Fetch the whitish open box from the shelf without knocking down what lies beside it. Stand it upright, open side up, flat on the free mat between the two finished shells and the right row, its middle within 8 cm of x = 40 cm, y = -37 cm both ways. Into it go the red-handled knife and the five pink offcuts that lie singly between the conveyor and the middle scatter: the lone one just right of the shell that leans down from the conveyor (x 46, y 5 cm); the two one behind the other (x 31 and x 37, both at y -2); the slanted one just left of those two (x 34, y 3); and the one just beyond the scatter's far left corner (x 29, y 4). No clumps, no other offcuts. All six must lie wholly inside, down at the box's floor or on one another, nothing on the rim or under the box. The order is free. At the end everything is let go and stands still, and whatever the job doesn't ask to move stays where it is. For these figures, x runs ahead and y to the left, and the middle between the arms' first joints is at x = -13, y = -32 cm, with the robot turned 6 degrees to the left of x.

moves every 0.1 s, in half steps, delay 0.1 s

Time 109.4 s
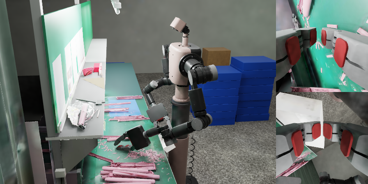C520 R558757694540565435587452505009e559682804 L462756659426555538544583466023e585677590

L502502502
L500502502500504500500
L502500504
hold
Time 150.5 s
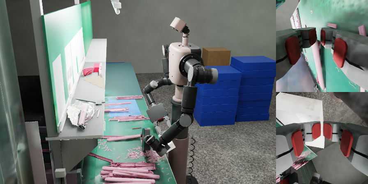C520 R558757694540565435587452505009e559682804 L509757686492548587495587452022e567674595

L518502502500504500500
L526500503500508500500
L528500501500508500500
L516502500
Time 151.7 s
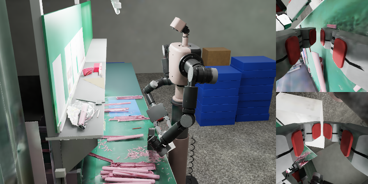C520 R558757694540565435587452505009e559682804 L523757687504548588488587453023e568673593

L518502498500504500500
L526500499500506500500
L528502497500506500500
L518500498
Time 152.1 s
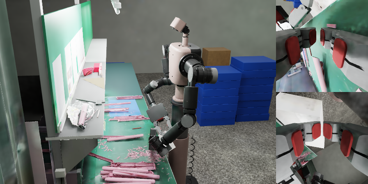C520 R558757694540565435587452505009e559682804 L527757686507548587486587453022e570674592

L518500498500502500500
L524502496500504500500
L528502497498506498500
L518500498
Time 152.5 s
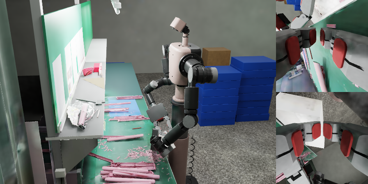C520 R558757694540565435587452505009e559682804 L532757686510548587484587454022e572674591

L516502498
L524502496500502500500
L529500495500504500500
L518500498
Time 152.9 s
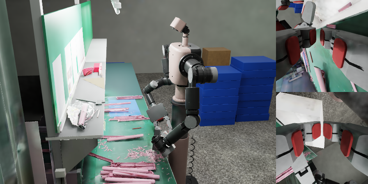C520 R558757694540565435587452505009e559682804 L537757685512548587484587454022e574674589

L516500498
L525500494500502500500
L529502495e511496487
L516502498500502500500
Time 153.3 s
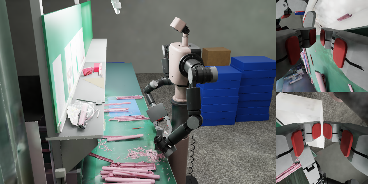C520 R558757694540565435587452505009e559682804 L541757685513548586483587454023e577674588

L506488499
L498476500
L498474500
L498472500
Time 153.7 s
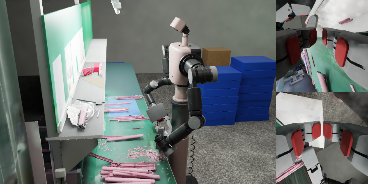C520 R558757694540565435587452505009e559682804 L543755684514549586483587454024e579673586

L498474500
L498474500
L498474498
L498474498
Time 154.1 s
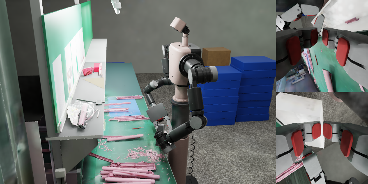C520 R558757694540565435587452505009e559682804 L543748684514549586482587454022e580671583

L494474499
L492474501
L490476501
L490476499
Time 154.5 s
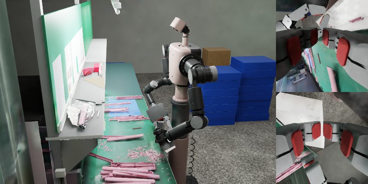C520 R558757694540565435587452505009e559682804 L542743684514549586483587454021e581670580

L490474499
L490474499
L490474499
L490474499
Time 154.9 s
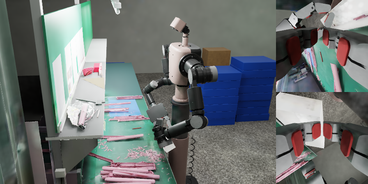C520 R558757694540565435587452505009e559682804 L540738684514549586483587454021e580669579

L494482501
L498494500
hold
hold
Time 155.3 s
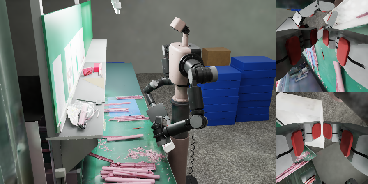C520 R558757694540565435587452505009e559682804 L539734684514549586483587454021e579668578

hold
hold
hold
hold
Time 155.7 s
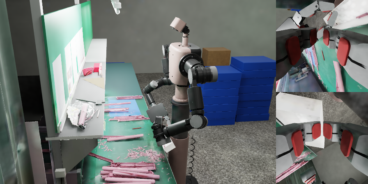C520 R558757694540565435587452505009e559682804 L539734684514549586483587454021e579668578

hold
hold
hold
hold
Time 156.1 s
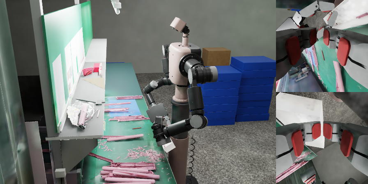C520 R558757694540565435587452505009e559682804 L539734684514549586483587454022e579668578

hold
hold
hold
hold
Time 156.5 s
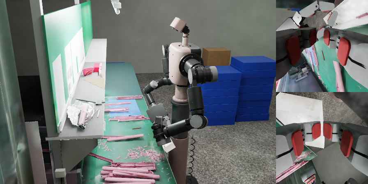C520 R558757694540565435587452505009e559682804 L539734684514549586483587454023e579668578

hold
hold
hold
hold
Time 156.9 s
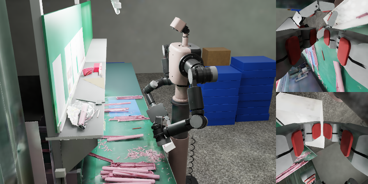C520 R558757694540565435587452505009e559682804 L539734684514549586483587454024e579668578

hold
hold
hold
hold
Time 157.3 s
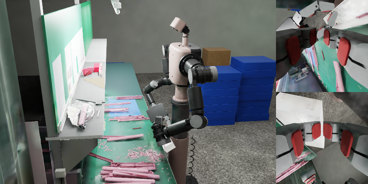C520 R558757694540565435587452505009e559682804 L539734684514549586483587454024e579668578

hold
hold
hold
hold
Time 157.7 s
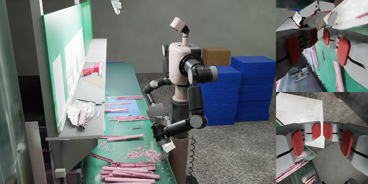C520 R558757694540565435587452505009e559682804 L539734684514549586483587454023e579668578

hold
hold
hold
hold
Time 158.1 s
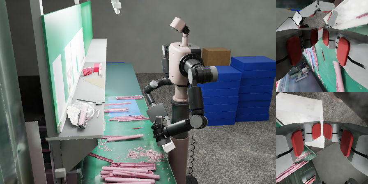C520 R558757694540565435587452505009e559682804 L539734684514549586483587454020e579668578

hold
hold
hold
hold
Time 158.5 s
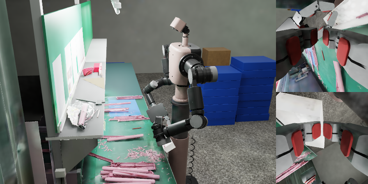C520 R558757694540565435587452505009e559682804 L539734684514549586483587454021e579668578

hold
hold
hold
hold
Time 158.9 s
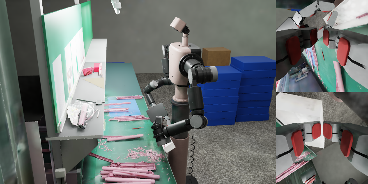C520 R558757694540565435587452505009e559682804 L539734684514549586483587454022e579668578

hold
hold
hold
hold
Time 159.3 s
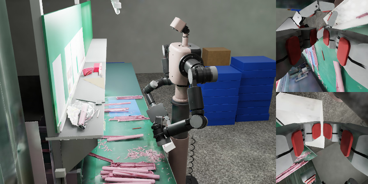C520 R558757694540565435587452505009e559682804 L539734684514549586483587454023e579668578

hold
hold
hold
hold
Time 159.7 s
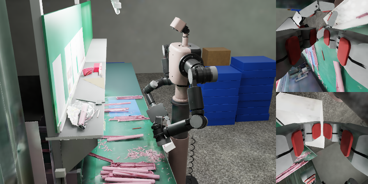C520 R558757694540565435587452505009e559682804 L539734684514549586483587454023e579668578

hold
hold
hold
hold
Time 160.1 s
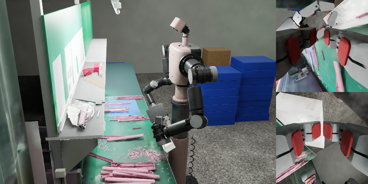C520 R558757694540565435587452505009e559682804 L539734684514549586483587454024e579668578

hold
hold
hold
hold
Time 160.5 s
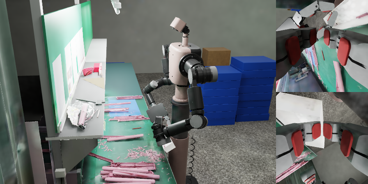C520 R558757694540565435587452505009e559682804 L539734684514549586483587454024e579668578

hold
hold
hold
hold
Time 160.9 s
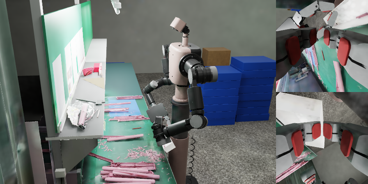C520 R558757694540565435587452505009e559682804 L539734684514549586483587454024e579668578

hold
hold
hold
hold
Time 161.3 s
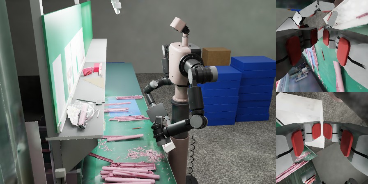C520 R558757694540565435587452505009e559682804 L539734684514549586483587454021e579668578

hold
hold
hold
hold
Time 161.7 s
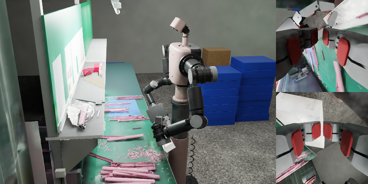C520 R558757694540565435587452505009e559682804 L539734684514549586483587454021e579668578

hold
hold
hold
hold
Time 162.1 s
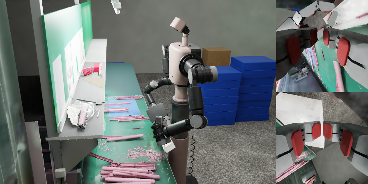C520 R558757694540565435587452505009e559682804 L539734684514549586483587454021e579668578

hold
hold
hold
hold
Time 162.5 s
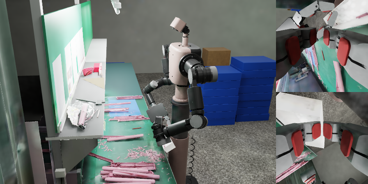C520 R558757694540565435587452505009e559682804 L539734684514549586483587454024e579668578

hold
hold
hold
hold
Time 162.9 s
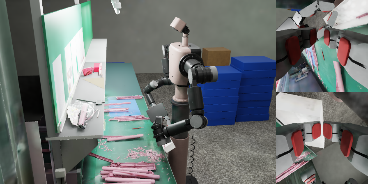C520 R558757694540565435587452505009e559682804 L539734684514549586483587454024e579668578

hold
hold
hold
hold
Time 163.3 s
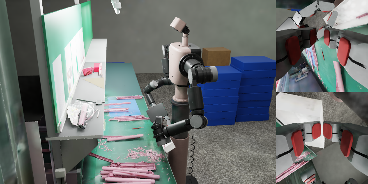C520 R558757694540565435587452505009e559682804 L539734684514549586483587454024e579668578

hold
hold
hold
hold
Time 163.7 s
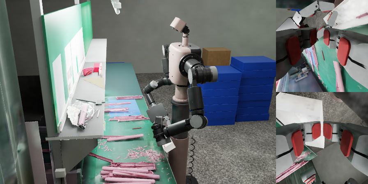C520 R558757694540565435587452505009e559682804 L539734684514549586483587454023e579668578

hold
L498500502e498500502
L489502505500496500500e498502502
L479504510500494500500e500502502
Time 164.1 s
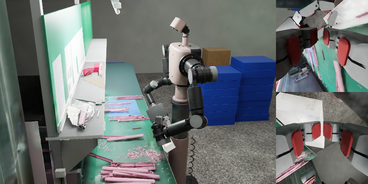C520 R558757694540565435587452505009e559682804 L538734684514549586483587453023e579668578

L469508513500490502500e498502504
L458508518500486504500e500504504
L452508519500484502500e499504506
L442508520500482502500e495506508
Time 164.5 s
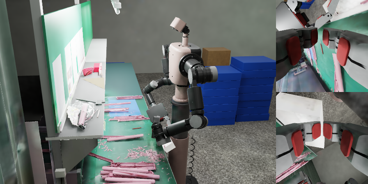C520 R558757694540565435587452505009e559682804 L529736687505550587485586452022e579668578

L434508522500480504500e497506508
L426508521500476504500e497506508
L420506518500474502500e497508510
L418506516500472502500e497508512
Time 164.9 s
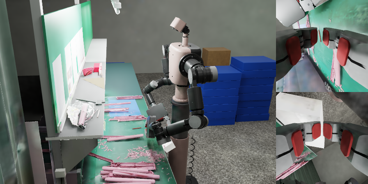C520 R558757694540565435587452505009e559682804 L513738691488550586492586449021e578669580

L412504514502470502500e499508510
L409502505502468502500e499508512
L407500501502466502500e499508512
L408498495502464500500e499510512
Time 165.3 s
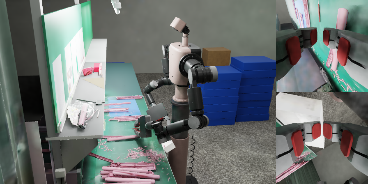C520 R558757694540565435587452505009e559682804 L496739692470550581501586448022e578671582

L411498485502464500500e499510514
L414498478504462500500e501510514
L419498470504460498500e501510514
L425498463504462498500e499508514
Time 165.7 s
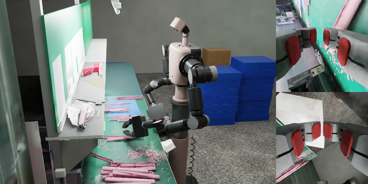C520 R558757694540565435587452505009e559682804 L472739687445548568518587454022e578673585

L428496455504462500500e499508514
L439500448504460498500e501508514
L447502441504460498500e503510514
L456504433504460496500e501508514
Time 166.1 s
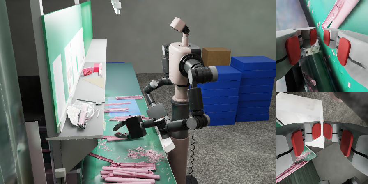C520 R558757694540565435587452505009e559682804 L457738676426547549532588464023e578675588

L466502432502460496500e501508514
L479504430502462496500e500508516
L487506428504464496500e503508514
L493508425502462498500e501508514
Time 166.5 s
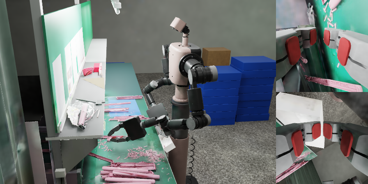C520 R558757694540565435587452505009e559682804 L450739659416548526543587477024e578677591

L503506426502464498500e501508514
L511506431502468496500e503506512
L517506431500468496500e501506512
L522504436500470498500e501506512
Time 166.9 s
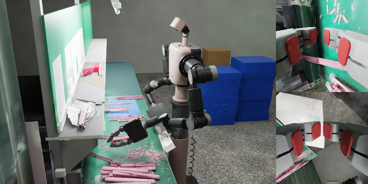C520 R558757694540565435587452505009e559682804 L450741644413549505548587489024e578678594

L526504440500474498500e503504510
L527504444500476498500e503504508
L529502449500478498500e501504510
L529502453498480498500e501504508
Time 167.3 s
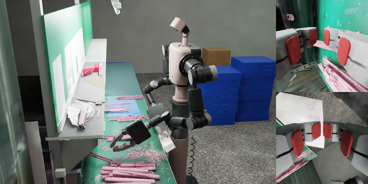C520 R558757694540565435587452505009e559682804 L456741630415550486551586500023e578679597

L526500462498482498500e499504510
L523500470500486498500e499502508
L518500476500488500500e502502504
L514500483500492500500e500502504
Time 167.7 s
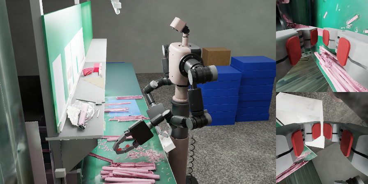C520 R558757694540565435587452505009e559682804 L462741620419551473552585507023e579680598

L507500493e500500500
Le500500500
hold
hold
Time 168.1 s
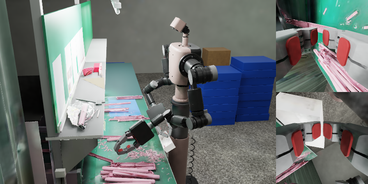C520 R558757694540565435587452505009e559682804 L463741619419552471552585508022e579680599

hold
hold
hold
hold
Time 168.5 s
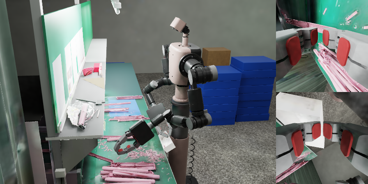C520 R558757694540565435587452505009e559682804 L463741619419552471552585508021e579680599

hold
hold
hold
hold
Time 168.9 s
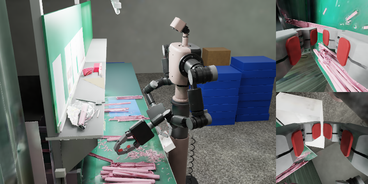C520 R558757694540565435587452505009e559682804 L463741619419552471552585508021e579680599

hold
hold
hold
hold
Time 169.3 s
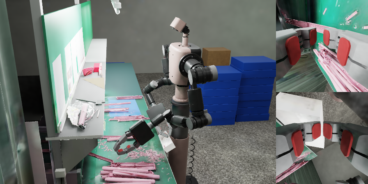C520 R558757694540565435587452505009e559682804 L463741619419552471552585508023e579680599

hold
hold
L500512502
L500522504
